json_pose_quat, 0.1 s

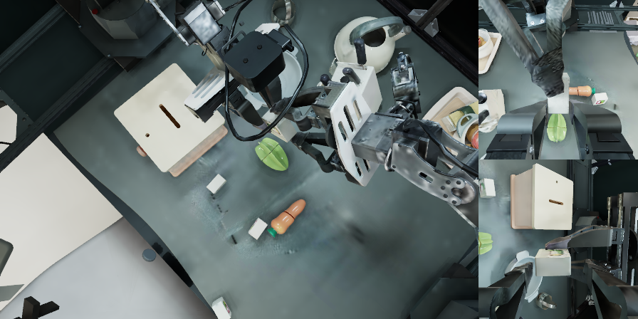R -2 39 265, -17 74 -65, 3 66 75, 54. L -8 60 240, 0 -80 -60, -100 -1 1, 20. Camera -123 10 713, 9 9 -99, 70 -72 0
{"right": {"position": [-0.002, 0.039, 0.265], "rotation": [0.083, 0.022, -0.908, -0.411], "gripper": 0.054}, "left": {"position": [-0.008, 0.060, 0.240], "rotation": [0.319, 0.637, -0.628, 0.312], "gripper": 0.020}}

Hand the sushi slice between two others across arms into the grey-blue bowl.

{"right": {"position": [-0.009, 0.037, 0.260], "rotation": [0.087, 0.031, -0.910, -0.404], "gripper": 0.056}, "left": {"position": [-0.009, 0.059, 0.242], "rotation": [0.323, 0.636, -0.627, 0.312], "gripper": 0.000}}
